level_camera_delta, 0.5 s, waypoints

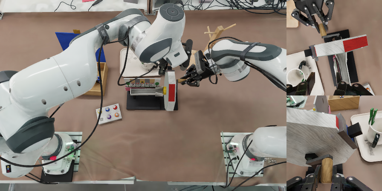R 210 869 383, -68 73 -10, 2 16 99, 23. L 83 717 379, 4 100 4, -21 5 -98, 41. Camera 1046, -1 95 32, 100 1 0

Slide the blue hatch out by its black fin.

R500469455498500499477 L533495469500485503501
